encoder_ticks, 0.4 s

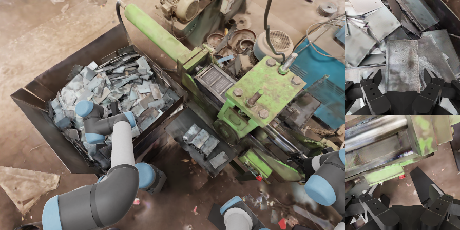R joints -204 -116 117 -90 -90 17, 328 -303 304, -3 0 -100, -65 -76 2, 85. L joints -135 -101 138 -131 -108 97, 210 593 136, 27 -17 -95, -78 -61 -12, 73. Camera 22 142 1153, 32 17 -93, 46 -89 -1
-268,727,3379,1027,1020,2246,85,512,899,3614,555,816,3149,73

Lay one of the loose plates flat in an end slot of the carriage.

-268,727,3379,1027,1020,2246,85,512,899,3615,554,816,3149,61
